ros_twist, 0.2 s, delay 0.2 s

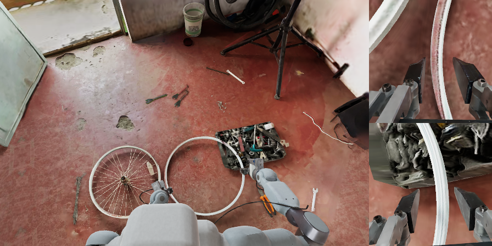R 427 -438 70, 39 15 -91, 5 -99 -15, 45. L 309 59 25, 32 -9 -94, 41 -88 23, 32. Camera 52 -48 1488, 46 -1 -89, -2 -100 0

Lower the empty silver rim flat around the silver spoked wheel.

right_twist: {linear: {x: 0.000, y: 0.004, z: -0.019}, angular: {x: 0.01, y: 0.00, z: 0.00}}
right_gripper: {position: 0.044}
left_twist: {linear: {x: 0.001, y: 0.002, z: -0.020}, angular: {x: 0.02, y: 0.00, z: -0.01}}
left_gripper: {position: 0.032}
